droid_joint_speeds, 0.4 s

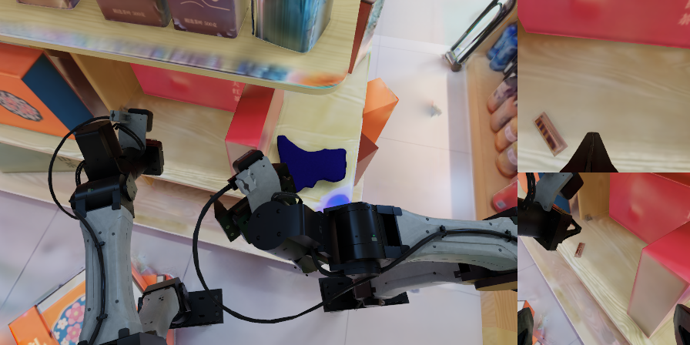R joints 85 63 75 -43 46 22, 149 48 617, 77 52 -36, 57 -82 1, 91. L joints 10 60 58 -35 18 13, 327 237 505, 80 -17 -58, -21 -98 0, 0. Camera -89 25 1103, 47 -3 -88, -10 -100 -2

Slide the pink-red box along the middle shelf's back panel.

[0.00, 0.00, 0.00, 0.00, 0.00, 0.00, 0.07, 0.11, -0.05, 0.07, -0.16, 0.03, 0.06, 1.00]
